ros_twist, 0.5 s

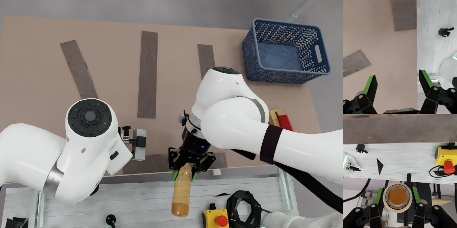R 202 13 104, -63 16 -76, -10 -99 -12, 52. L 280 254 108, 0 0 -100, -100 -2 0, 81. Camera 146 208 857, 31 -21 -93, -5 -98 20

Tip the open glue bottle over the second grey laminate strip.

right_twist: {linear: {x: 0.051, y: -0.039, z: 0.054}, angular: {x: -0.13, y: -1.00, z: 0.01}}
right_gripper: {position: 0.012}
left_twist: {linear: {x: 0.000, y: 0.000, z: 0.000}, angular: {x: 0.00, y: 0.00, z: 0.00}}
left_gripper: {position: 0.081}
